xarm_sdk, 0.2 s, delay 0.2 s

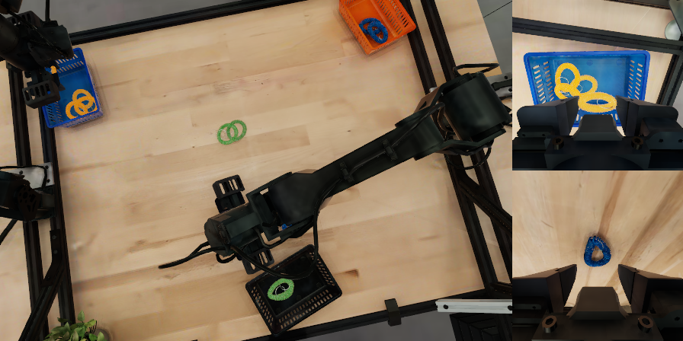R -132 73 31, -9 49 -87, -98 -19 0, 52. L 245 358 81, 0 0 -100, 99 13 0, 43. Camera -130 9 714, 15 -2 -99, -20 -98 -1
right.set_servo_cartesian([-131.7, 73.2, 31.0, -179.9, 29.9, -79.1])
right.set_gripper_position(553)
left.set_servo_cartesian([244.5, 358.0, 80.9, 179.9, 0.3, 97.3])
left.set_gripper_position(458)

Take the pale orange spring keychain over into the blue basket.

right.set_servo_cartesian([-130.9, 73.7, 12.6, -180.0, 30.0, -79.2])
right.set_gripper_position(521)
left.set_servo_cartesian([243.7, 357.7, 45.2, 180.0, -0.2, 97.3])
left.set_gripper_position(22)
